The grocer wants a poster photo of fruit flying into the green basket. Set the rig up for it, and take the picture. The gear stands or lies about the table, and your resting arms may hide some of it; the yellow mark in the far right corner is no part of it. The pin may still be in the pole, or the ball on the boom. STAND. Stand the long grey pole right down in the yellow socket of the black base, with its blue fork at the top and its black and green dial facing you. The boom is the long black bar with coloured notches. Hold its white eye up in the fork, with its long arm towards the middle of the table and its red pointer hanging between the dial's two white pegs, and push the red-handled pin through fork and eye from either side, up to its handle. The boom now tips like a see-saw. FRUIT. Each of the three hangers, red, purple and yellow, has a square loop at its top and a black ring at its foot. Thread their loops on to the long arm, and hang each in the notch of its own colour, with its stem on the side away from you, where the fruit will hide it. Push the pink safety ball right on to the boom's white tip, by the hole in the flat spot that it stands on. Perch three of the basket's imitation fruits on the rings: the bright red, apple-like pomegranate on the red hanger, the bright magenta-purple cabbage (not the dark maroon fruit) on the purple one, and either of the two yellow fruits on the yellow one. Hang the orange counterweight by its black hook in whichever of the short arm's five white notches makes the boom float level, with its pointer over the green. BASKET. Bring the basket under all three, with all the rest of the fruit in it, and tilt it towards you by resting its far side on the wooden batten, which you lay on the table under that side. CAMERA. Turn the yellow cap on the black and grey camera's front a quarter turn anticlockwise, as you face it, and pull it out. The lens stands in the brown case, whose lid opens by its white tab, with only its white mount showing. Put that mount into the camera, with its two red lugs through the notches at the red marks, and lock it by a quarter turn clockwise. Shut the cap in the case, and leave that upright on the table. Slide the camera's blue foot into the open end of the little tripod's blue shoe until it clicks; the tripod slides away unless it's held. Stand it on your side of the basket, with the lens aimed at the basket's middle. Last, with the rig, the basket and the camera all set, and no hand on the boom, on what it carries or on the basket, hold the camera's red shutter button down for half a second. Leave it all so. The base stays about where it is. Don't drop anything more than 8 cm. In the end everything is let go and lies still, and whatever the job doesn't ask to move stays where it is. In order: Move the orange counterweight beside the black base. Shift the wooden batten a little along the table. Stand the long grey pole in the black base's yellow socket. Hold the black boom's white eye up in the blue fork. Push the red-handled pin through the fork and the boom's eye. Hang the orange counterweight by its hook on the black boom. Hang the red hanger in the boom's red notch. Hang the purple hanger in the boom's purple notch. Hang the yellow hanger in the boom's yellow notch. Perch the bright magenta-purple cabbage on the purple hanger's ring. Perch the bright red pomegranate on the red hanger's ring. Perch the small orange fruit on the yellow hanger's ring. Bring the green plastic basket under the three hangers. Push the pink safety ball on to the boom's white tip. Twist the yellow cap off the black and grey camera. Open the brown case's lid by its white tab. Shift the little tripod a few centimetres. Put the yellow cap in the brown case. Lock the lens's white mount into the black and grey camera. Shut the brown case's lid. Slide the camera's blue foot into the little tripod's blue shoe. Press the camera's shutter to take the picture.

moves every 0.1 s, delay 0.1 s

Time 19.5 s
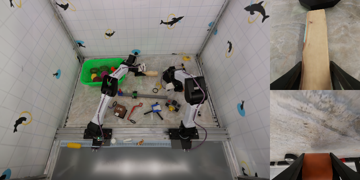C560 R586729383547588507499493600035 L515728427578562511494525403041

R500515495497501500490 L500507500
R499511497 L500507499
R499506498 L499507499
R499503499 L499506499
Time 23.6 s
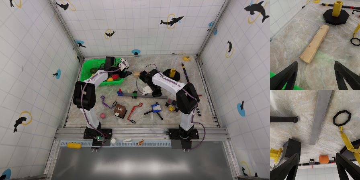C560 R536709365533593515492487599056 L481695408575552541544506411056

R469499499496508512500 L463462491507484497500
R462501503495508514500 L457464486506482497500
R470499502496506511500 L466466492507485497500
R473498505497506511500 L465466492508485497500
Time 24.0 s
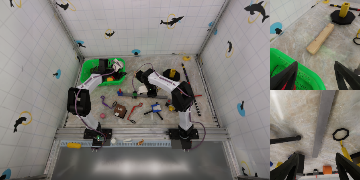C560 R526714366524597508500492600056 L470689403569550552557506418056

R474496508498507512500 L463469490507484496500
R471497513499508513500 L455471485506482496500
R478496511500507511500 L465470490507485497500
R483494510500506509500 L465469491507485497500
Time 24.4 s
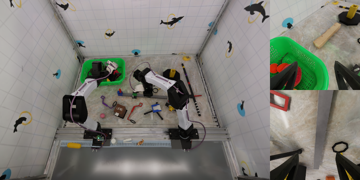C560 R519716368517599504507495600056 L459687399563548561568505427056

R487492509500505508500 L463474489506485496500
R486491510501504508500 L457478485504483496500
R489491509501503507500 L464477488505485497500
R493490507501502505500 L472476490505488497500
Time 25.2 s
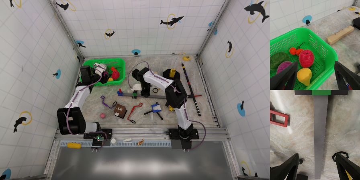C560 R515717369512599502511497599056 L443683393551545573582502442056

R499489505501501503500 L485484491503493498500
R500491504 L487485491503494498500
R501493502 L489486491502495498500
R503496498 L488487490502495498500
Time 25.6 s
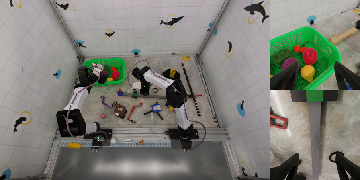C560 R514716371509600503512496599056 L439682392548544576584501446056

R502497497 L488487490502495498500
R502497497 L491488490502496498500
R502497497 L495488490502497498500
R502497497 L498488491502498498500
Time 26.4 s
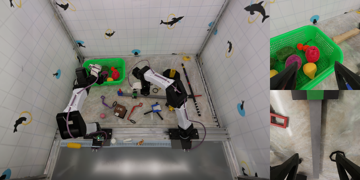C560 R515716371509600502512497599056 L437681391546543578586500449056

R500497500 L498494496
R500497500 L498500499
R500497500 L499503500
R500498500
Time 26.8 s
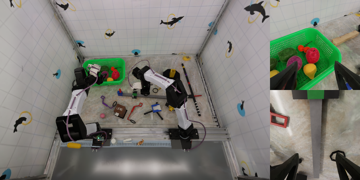C560 R515715371509600502512497599056 L437679390546542579587500450056

hold
hold
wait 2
R503515499500499500495
R504526499499499499495
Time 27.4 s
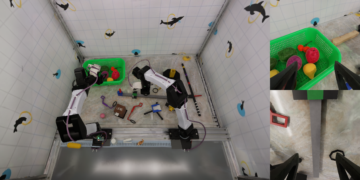C560 R515715370509600502512496599054 L437679390546542578587499450056

R504530500
R500529505
R498528508503500502500
R498527508502500502500
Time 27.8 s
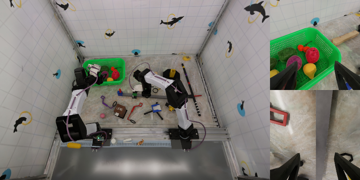C560 R517721368511599500512499599051 L437679390546542578587499450056

R497524508503500502500
R497522508502500502500
R498521507
R498520507
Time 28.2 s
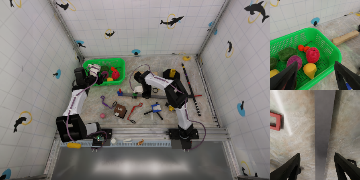C560 R517726369510599502512497599051 L437679390545542579587500450056

R499522505
R499520504
R499520504
R499519504
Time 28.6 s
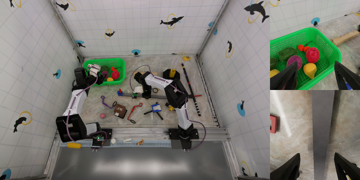C560 R517727369509600502512497599051 L436679390545542579587500450056

R500519503
R500519502
R500517503
R500517503
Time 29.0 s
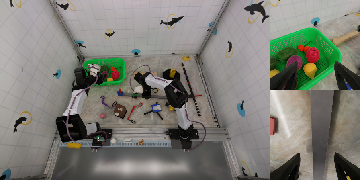C560 R517728369509600503511496599051 L436679390545542579587500450056

R500517502
R500517502
R501516502
R501513501
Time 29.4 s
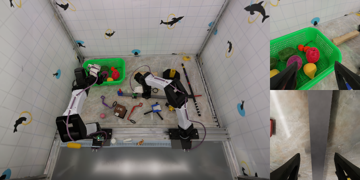C560 R517730370509600503512496599051 L436679390545542579587500450056

R501508500
R500502500
hold
R499500500500500500460
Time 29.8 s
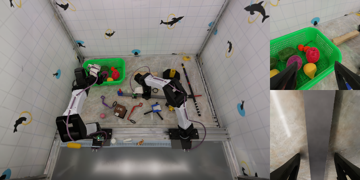C560 R517732370509600502512497599051 L436679390545542579587500450056

R499500500500500500460
R500500499500500500468
R500500499500500500482
R500500499500500500482
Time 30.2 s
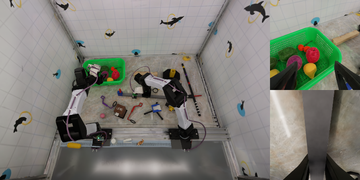C560 R517732370509600502512497599020 L436679390545542579587499450056

R500500499500500500482
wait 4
R500494499
R500488499
R500481499
R500473499
R502461500501501500490
R503451502503503501490
R504441508506505503490
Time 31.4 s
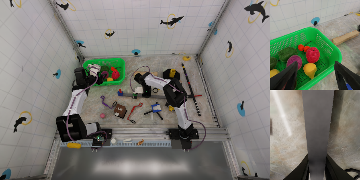C560 R518730369511599500512498599020 L436679390545542579587499450056

R507433512510508505490
R511425516513512507490
R514422518516514508490
R511435515514512507490
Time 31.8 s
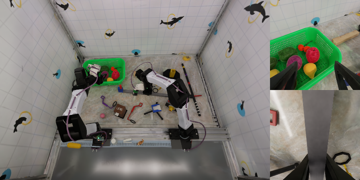C560 R520720372508600503517495598020 L436679390545542579587499450056

R513438514514512507490 L506500501501501499500
R514438514515513507490 L511501502501502499500
R513443513514511506490 L511501502
R514436515516512507490 L523502504500504496500
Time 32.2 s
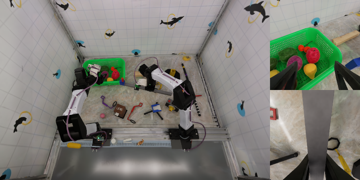C560 R524708375504599510528489595020 L437680390546542579586500450056

R515431515518513508490 L535501506499506494500
R513438513516512507490 L532501505499505494500
R515439511516512507490 L534499507499505492500
R515440510516511507490 L536496509500504490500
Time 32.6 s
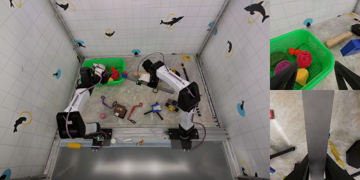C560 R527698377501598518537483591020 L446681392553541575583496444056

R517439510517512507490 L544496512499506488500
R514444510516510506490 L535496509500504491500
R514441510517510507490 L533494510500504490500
R516439510518511508490 L536490511500505488500
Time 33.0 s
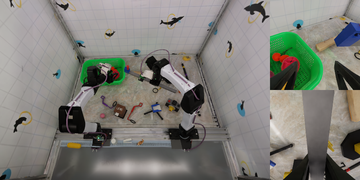C560 R531692378501597523543479588020 L457683394560538570579488440056

R519435510519512508490 L545491513499507487500
R517439509519511507490 L538489510500506488500
R517436510520512508490 L539483511501506488500
R519436510521512509490 L541478513502507487500
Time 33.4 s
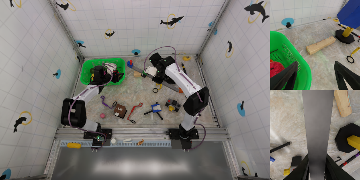C560 R535684379500596529550475583020 L467687396566536565574478437056

R522432512522514510490 L549480514502509485500
R519437511521512508490 L540483510501508488500
R518437512523512509490 L540485508501508488500
R518439512523511509490 L543484509501508487500
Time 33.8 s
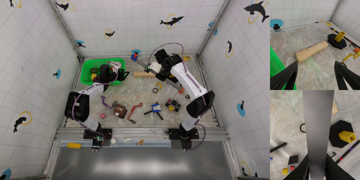C560 R540675381498593538558470576020 L478688400573532561568469434056

R520437515525513510490 L551485511501510486500
R517441516524511509490 L542486508501509488500
R514442520526511511490 L540487507500509488500
R512443524527511512490 L542487508501509488500
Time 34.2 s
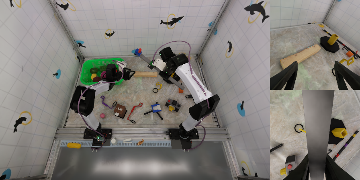C560 R545669382498589545565467568020 L490691403580526554560460431056

R513442528529512513490 L550489510500510487500
R510447524526510512490 L542490505500509490500
R510450525527510512490 L541492504499509490500
R510451528528510513490 L541492506499509489500
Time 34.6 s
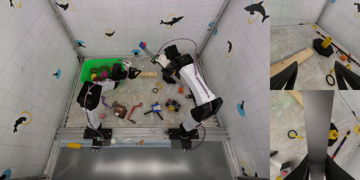C560 R549665387497584554571464560020 L502693406585521548552454428056

R511450531530511514490 L548495509499510488500
R508448528528509513490 L540497504499509491500
R507445530530509514490 L540498503498510491500
R508444531531509515490 L541496504498510490500
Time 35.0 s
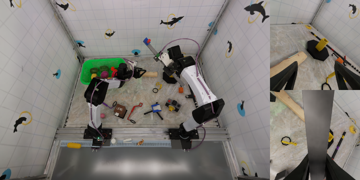C560 R552665391497579561576463552020 L512697409589517543545448427056

R510444532532510516490 L547497508498511489500
R512443534534511517490 L550504504496512489500
R511440535536511518490 L550507502495512490500
R509438533536510518490 L545505501495511490500
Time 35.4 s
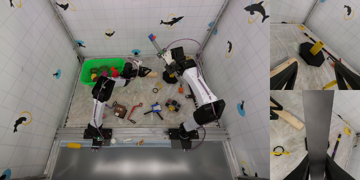C560 R556667397498573569583463542020 L524700413593511535535442426056

R512435534538511519490 L543504501495511491500
R508432528535509516490 L530498499497508493500
R511431528537510518490 L531500499496509493500
R507429523533508515490 L522498497497507495500
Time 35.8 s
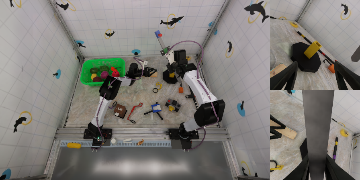C560 R561669404499562578590466528020 L534704415596506527525436427056

R513431524536510517490 L523499498498507495500
R510430519533508514490 L517500494498505497500
R515432522535510516490 L518500495498506496500
R510430518532508514490 L516499494499505497500
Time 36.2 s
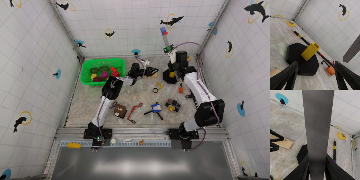C560 R564670408501555584594471519020 L538705416597504525521434428056

R507428514530507512490 L513498495500504497500
R504427510528504509490 L511498494500504498500
R510432514531507512490 L510497494500504498500
R517438518534511516490 L510497494500503498500
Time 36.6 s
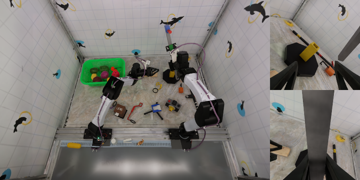C560 R565668411501549587596474513020 L539705416597503524519433428056

R523441521537514519490 L509498495501503499500
R525438524539515521490 L508498495501503499500
R518432521537513517490 L505499497
R517435521535512516490 L502499499
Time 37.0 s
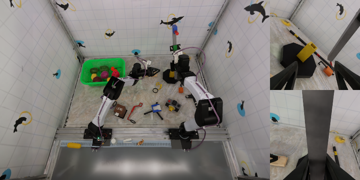C560 R570672414505539592599484502020 L541705415598501521517433428056

R516442518533512515490
R515446515530510512490
R515450512527509510490
R513449509525508508490
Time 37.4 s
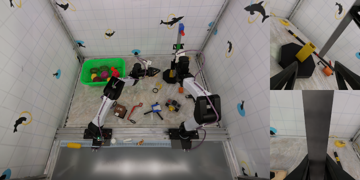C560 R572672417508530595600494494020 L542705415598501520516433427056

R512448508525508508490
R511447507523507506490
R510450506522506505490
R509452505521505505490
